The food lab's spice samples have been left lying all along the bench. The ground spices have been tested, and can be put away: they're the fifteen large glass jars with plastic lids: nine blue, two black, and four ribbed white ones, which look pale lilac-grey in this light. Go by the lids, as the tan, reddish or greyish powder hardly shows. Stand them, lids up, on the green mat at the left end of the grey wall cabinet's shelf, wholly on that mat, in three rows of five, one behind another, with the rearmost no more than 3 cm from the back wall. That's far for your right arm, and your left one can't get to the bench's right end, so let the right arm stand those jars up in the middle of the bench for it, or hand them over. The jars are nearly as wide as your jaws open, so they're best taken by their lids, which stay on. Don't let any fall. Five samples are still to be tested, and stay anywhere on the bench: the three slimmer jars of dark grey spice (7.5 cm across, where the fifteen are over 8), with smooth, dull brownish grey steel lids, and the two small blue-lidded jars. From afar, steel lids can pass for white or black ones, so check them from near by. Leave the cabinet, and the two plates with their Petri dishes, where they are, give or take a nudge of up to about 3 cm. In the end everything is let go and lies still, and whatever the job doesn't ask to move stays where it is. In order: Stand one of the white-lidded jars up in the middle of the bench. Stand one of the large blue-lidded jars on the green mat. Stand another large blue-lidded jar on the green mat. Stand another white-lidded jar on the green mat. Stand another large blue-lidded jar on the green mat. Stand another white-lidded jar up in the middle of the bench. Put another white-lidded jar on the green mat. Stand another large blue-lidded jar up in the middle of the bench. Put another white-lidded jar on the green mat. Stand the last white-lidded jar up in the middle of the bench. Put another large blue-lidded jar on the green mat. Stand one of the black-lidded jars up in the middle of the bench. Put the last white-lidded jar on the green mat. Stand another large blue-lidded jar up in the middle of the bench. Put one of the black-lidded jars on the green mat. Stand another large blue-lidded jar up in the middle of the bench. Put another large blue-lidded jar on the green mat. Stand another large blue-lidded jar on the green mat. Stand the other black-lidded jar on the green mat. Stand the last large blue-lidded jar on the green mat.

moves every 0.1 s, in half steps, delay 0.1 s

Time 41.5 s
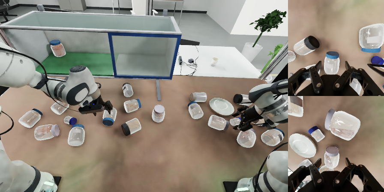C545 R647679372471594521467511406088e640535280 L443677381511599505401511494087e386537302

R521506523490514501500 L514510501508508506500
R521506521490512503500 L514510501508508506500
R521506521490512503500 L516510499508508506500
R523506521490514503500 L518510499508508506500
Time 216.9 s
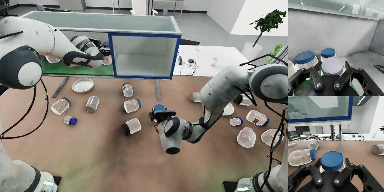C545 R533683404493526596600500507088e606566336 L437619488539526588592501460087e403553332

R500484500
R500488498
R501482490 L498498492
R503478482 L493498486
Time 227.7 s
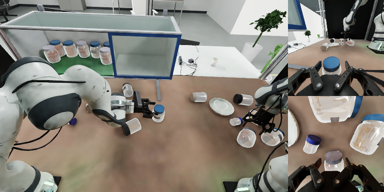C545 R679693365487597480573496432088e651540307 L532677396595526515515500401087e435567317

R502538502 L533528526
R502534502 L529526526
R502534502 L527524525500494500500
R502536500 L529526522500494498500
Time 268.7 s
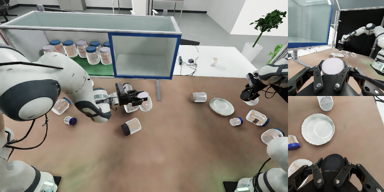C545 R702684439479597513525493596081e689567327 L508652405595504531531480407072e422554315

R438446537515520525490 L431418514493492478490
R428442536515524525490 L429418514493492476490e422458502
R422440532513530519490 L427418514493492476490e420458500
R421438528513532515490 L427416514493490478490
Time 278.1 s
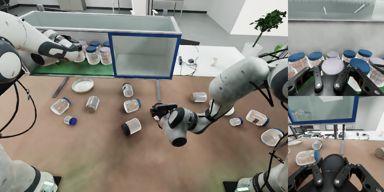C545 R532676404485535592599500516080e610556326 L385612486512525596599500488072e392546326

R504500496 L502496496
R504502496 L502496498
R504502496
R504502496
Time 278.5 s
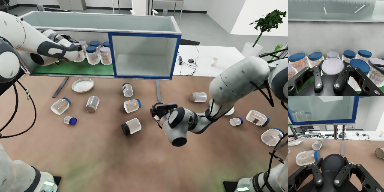C545 R532676404485535592599500516080e610556326 L384612485512525596599500488072e392546326

hold
hold
hold
hold
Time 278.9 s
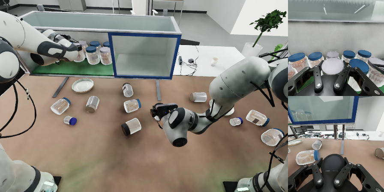C545 R532676404485535592599500516080e610556326 L385612485512525596599499488072e392546326

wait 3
R500504500498502500490 L499502512
R500506498494502500490 L499506524
R500512498494502500490 L500514528
R500516500494502500490 L498524530
R502514504 L496526530
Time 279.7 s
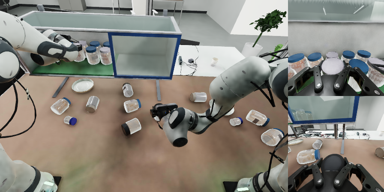C545 R532677403485537592599500517080e610556326 L386611486513524596599500487072e392546326

R504516506 L496530528
R504520506 L495532526e534526530
R502524506e503518526 L495532526e534526530
R502524504e506518528 L495528524
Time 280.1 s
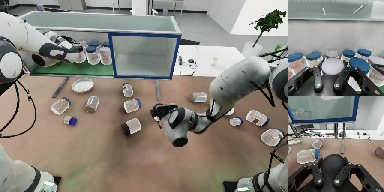C545 R532677403485537592599500516080e610556326 L385614487513524596599501486072e393547327

R500528504 L497528520
R498532504 L499526518
R496530504 L499520518
R494526504 L499516516
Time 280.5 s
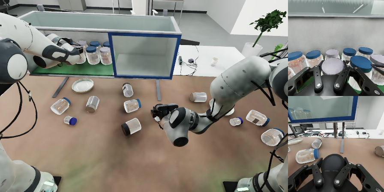C545 R533679403485538591599500516080e611556327 L385617487513525596599502486072e394548329

R492522506 L497512516
R490520507 L497510516
R490518507 L497510514
R490518507 L497510514
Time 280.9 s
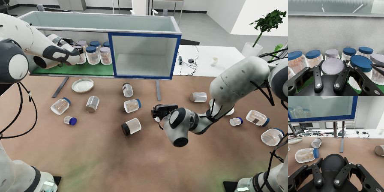C545 R533679403486538591599500515080e610557328 L385617487513525596599501486072e395549329

R490518507 L499510514
R490516509 L501508514
R490510509 L501502512
R492506504 L498502508
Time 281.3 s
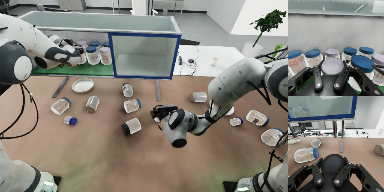C545 R532681404486538592599500515080e610558329 L385618489513525596599500487072e396550330

R498508500 L496502504
R500508498 L496502500
R502508496 L496502498
R502506496 L496502496
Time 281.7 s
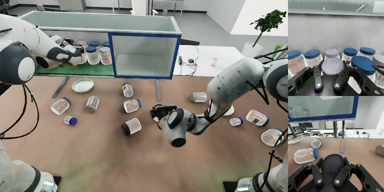C545 R532681404486537592599500515080e610559330 L385618490512524596599500487072e397550331

R502506496 L496502496
R502506496 L496502496
R502506496 L496502496
R502506496 L496502496
R502506496 L496502496
R502506496 L496502496
R502506496 L498502496
R502506496 L498502496
R502506496
R502506496
R502506496
R502506496
R502506496498500498514 L498502496498500500516
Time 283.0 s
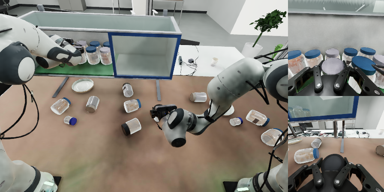C545 R532681404486537592599500515080e610559330 L385618490512524596599500488072e397550331

R502506496498500498508 L498502496498500500516
R502506496498500498508 L500502498498500500516
L502500500500502500507
R502490504 L506496502
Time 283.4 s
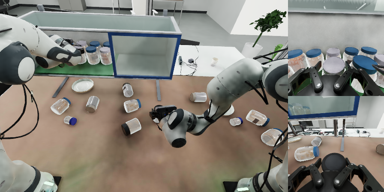C545 R532684403486540591599500516088e610559331 L384619489511526596599500489087e397550331

R500484508 L508496502
R500482508 L508496502
R500482508 L508496502
R502484506 L506496502
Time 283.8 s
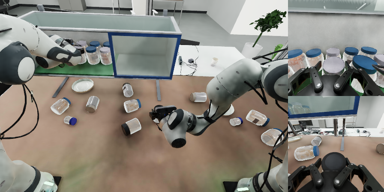C545 R532683403486540591599500516088e610560331 L384619489511526596599500489087e397550331

R504486504 L504496502
R504490500 L502496500
R506482494 L500496492498502500500
R505476486 L499498484
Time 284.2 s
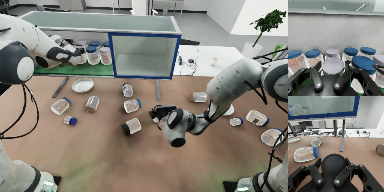C545 R532681404486538591599500515088e610559330 L385618489512525596599501487087e396550330

R508458471 L496496468496500500500
R512444455 L495496452494498498500
R515428441 L494496430490498501500
R518418433 L495494412486500503500
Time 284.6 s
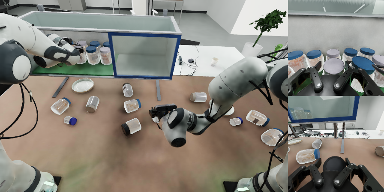C545 R531676401486537592599500515088e612555326 L383617487512526596599500488087e394548328

R535422438494504502500 L499492406486502503500
R549432447492508502500 L503492408486502503500e464460426
R576446458488518507500 L513502413488504503500e466466432
R594458467484526509500 L524512419490508503500
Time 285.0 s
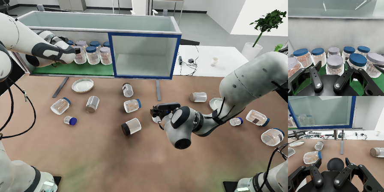C545 R535665394489539591599502512088e616547315 L382614476512531594599500488087e389543320

R579474476486522509500 L525520439492508502500
R583482481486524509500 L531524442494510500500
R589490485483528511500 L535526442496512500500
R585494485483528511500 L537524444496512502500
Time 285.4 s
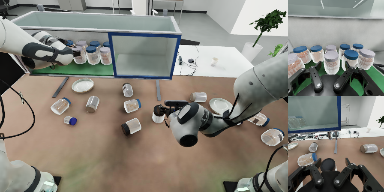C545 R547662393499545589600505499088e620542307 L387616469516533593599499484087e386540315

R590494489483530513500 L551526439498516500500
R596494491483532515500 L563526436502520498500
R590494491483530513500 L563526438502520498500
R594496495483532515500 L569528436502522498500
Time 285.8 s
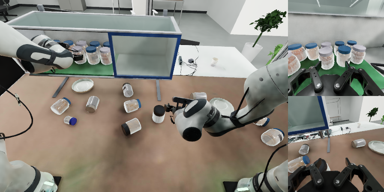C545 R559662392510553584598510483088e624540301 L394620463523534591597499476087e383539311

R598496495483532515500 L574528434502522498500
R590496495485530515500 L571526440502520498500
R592496495485530515500 L573526440502522498500
R596496495485532517500 L575528440502522500500
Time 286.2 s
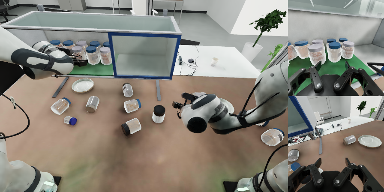C545 R573662393519560578593514466088e627538295 L404624456532533589594498467087e380538308

R588498495485530517500 L569526444502520500500
R592498495485530517500 L573526444502520500500
R594498495485532519500 L575526444502520500500
R588498495487530517500 L569524448502520500500
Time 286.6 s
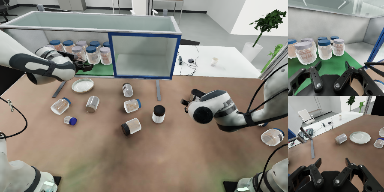C545 R586663394526568569585518450088e630537291 L415627449541532586591498458087e379537306

R590498495489530519500 L571526448502520500500
R592498495489530519500 L571526448502520500500
R588500493489530519500 L569526450500518500500
R590498495489530521500 L569526450500518500500
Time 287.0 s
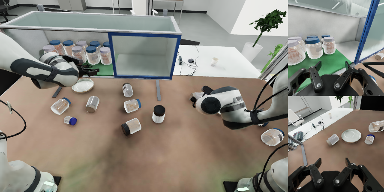C545 R600664395531574560574521436088e633536288 L427631443549531581586498449087e379537305

R592498495489532521500 L571526450500520500500
R588498495489530521500 L568528454500518500500
R590498493489530521500 L568532454500518500500
R590500493491530521500 L568534454500518500500
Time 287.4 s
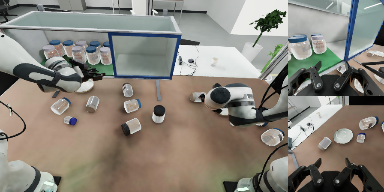C545 R614665395533580550561523424088e635536286 L438634437557531576580498441087e380537305

R588500493491530521500 L566538458500518500500
R590500493491530521500 L566542460500518502500
R590500493491532521500 L566548464498516502500
R586500493493530520500 L564552468498516504500
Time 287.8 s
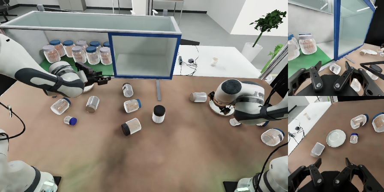C545 R629665396533585541545523414088e638535285 L449636430565529571574497433087e382537305

R588500493493530520500 L564558470498516504500
R590500491493532520500 L566560470498516504500
R586500491493530520500 L563562473498516504500
R586502491493530520500 L564564470498516504500
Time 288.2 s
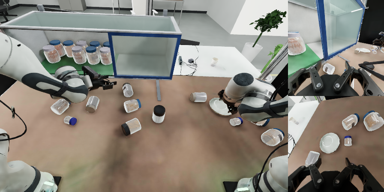C545 R643666395531590531528522407088e641535285 L459640425571528565568498426087e387538307

R588502491493530520500 L566564470496518504500
R584502493493530520500 L565564472496516504500
R586504495493530520500 L565564472496516502500
R588504497493532518500 L565564474496516502500e560522533
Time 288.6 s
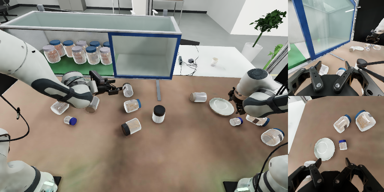C545 R658667393526594522509520402088e644535285 L471647418578528557559499419087e394540310

R588506499493530518500 L565564478496516502500e560524533
R592512499491532519500 L563564482498516502500
R594518499491532519500 L559564489498514502500
R594524501489532519500 L558564491498514502500
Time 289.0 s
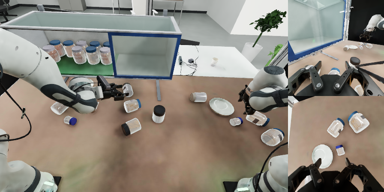C545 R669666392520596517494519402088e646536286 L481652412583527550552498415087e399542312

R596528501489532519500 L559568489498514504500
R596532503489532519500 L561568489498516504500
R598532503489532517500 L561568487498516504500
R598534501489532517500 L561570487500516504500
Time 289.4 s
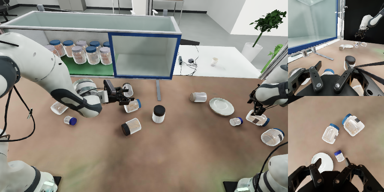C545 R683668390512599512476514404088e649536290 L490657407587527542544499410087e406545315

R600534500489532519500 L563570484500516502500e583548519
R600534498489530519500 L563572482500516502500e585550515
R602536498491530519500 L565574480500516504500
R602536498491532519500 L567574482498516504500
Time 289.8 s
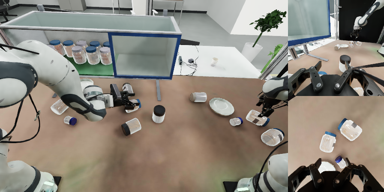C545 R697671388503600507460508409088e651537296 L500663402591525534535499406087e413550317

R602538498491532519500 L565570486498516504500
R598536499491530519500 L559566489498514504500
R590536499493526516500 L552562491498512504500e572554502
R578534502493522514500 L544558494498510504500e568550496
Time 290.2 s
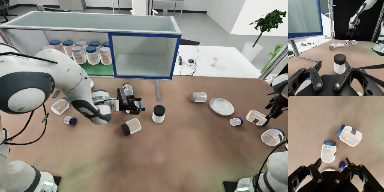C545 R710674386495600506446502416088e655539304 L510669398593524526527500404087e421555318

R564530502495520512500 L536552496498510504500
R548526505495514510500 L524546501498506504500
R540522506496512508500 L518540505498504504500
R534520506496510508500 L512536507500504504500
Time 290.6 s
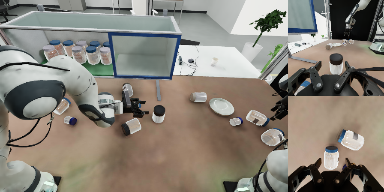C545 R717677385490599505440498420088e657542310 L515673395595524522523500403087e426558318

R532520504496510508500 L510534507e545532485
R530520504498508506500 L510534507e547534481
R530520504498508506500 L510536505498502506500
R530520502498508506500 L512536507498502506500
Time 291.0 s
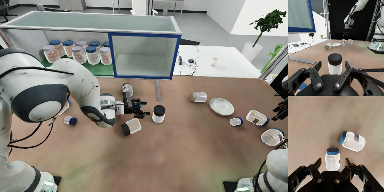C545 R720677385488599506436497423088e659543312 L517674394595524520520500402087e429560317

R528518502496508506500 L511532509
R524518505496506506500 L505530514
R518516507496504504500 L499526516e535528488
R514516507 L497526516e533526488
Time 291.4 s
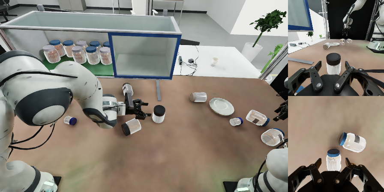C545 R723678384487599505435495425088e660543313 L519675393595524518519500402087e431561316

R510516507 L497524514
R508516506 L499524514
R508514506 L499520514
R510514505 L501514512
